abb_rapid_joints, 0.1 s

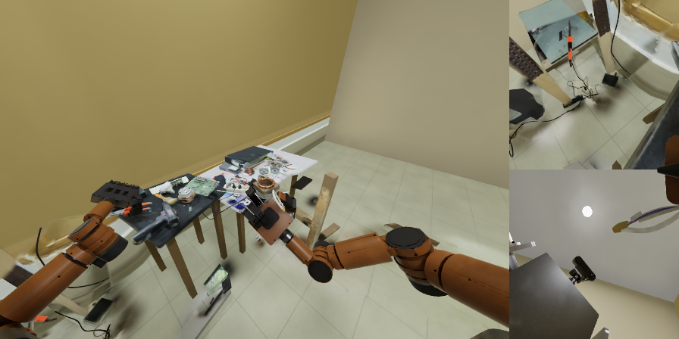R joints 147 -83 -14 54 -78 -67 124, 512 -45 302, -36 0 93, -15 -99 -6, 60, tips -91 -69 153, -124 -147 147, -86 -150 149, -37 -90 42, -19 -109 35. L joints 75 84 -89 -90 52 49 -35, 673 619 54, -11 23 -97, 65 75 10, 45, tips -91 70 152, -115 137 147, -78 141 147, -37 90 43, -19 109 35. Torso joints 417. Base. Camera 91 -1 657, 85 0 -53, 0 -100 0
T_ROB_R: MoveAbsJ [146.7,-83.3,-13.9,53.9,-77.8,-67.5,124.5], vmax, fine, tool0;
T_ROB_R: g_MoveTo 60.0;
T_ROB_R: Set_thumb [-90.7,-68.7,152.9];
T_ROB_R: Set_index [-123.6,-146.5,146.7];
T_ROB_R: Set_middle [-85.8,-150.3,149.1];
T_ROB_R: Set_ring [-37.4,-90.3,42.1];
T_ROB_R: Set_little [-18.9,-109.0,35.3];
T_ROB_L: MoveAbsJ [74.6,83.7,-88.8,-89.8,51.5,48.8,-35.1], vmax, fine, tool0;
T_ROB_L: g_MoveTo 44.8;
T_ROB_L: Set_thumb [-90.9,70.2,151.9];
T_ROB_L: Set_index [-114.7,136.9,146.5];
T_ROB_L: Set_middle [-78.3,140.9,147.3];
T_ROB_L: Set_ring [-36.7,90.3,42.9];
T_ROB_L: Set_little [-18.5,109.2,34.7];
Set_torso [417.1];
Set_base [0.0,0.0,0.0];

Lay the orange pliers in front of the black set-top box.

T_ROB_R: g_MoveTo 57.9;
T_ROB_R: Set_thumb [-91.0,-68.1,153.4];
T_ROB_R: Set_index [-123.4,-146.4,147.1];
T_ROB_R: Set_middle [-86.5,-151.2,148.8];
T_ROB_R: Set_ring [-37.7,-90.6,41.7];
T_ROB_R: Set_little [-18.9,-109.1,35.1];
T_ROB_L: MoveAbsJ [73.9,82.1,-89.0,-88.2,49.2,46.4,-34.8], vmax, fine, tool0;
T_ROB_L: g_MoveTo 41.8;
T_ROB_L: Set_thumb [-90.8,70.3,151.9];
T_ROB_L: Set_middle [-78.2,140.9,147.4];
T_ROB_L: Set_ring [-36.7,90.2,42.8];
T_ROB_L: Set_little [-18.3,109.1,35.3];
